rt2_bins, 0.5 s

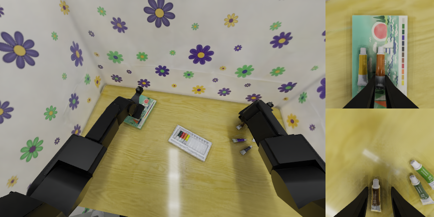R 520 -396 21, 11 -19 -98, -85 -52 1, 35. L 580 147 40, 37 -17 -91, -42 -91 0, 14. Base. Camera 214 28 678, 51 -1 -86, 0 -100 1

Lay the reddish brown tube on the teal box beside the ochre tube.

0 127 128 122 128 129 128 162 127 128 123 127 129 128 255 128 128 128
